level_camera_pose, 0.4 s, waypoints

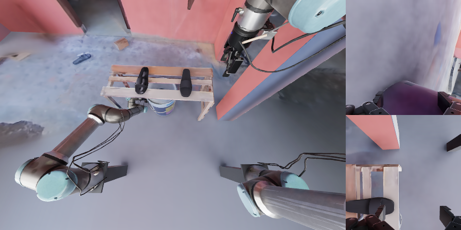R 225 368 376, -1 100 0, -7 0 -100, 88. L -233 1129 697, 77 55 32, 40 -81 43, 87. Camera 1178, 0 92 38, 100 1 0
R556592344499600500493500400088 L442782424577555532540419543087

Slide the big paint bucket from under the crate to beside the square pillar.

R556592344499600501493500400087 L443781424577555532540419543088
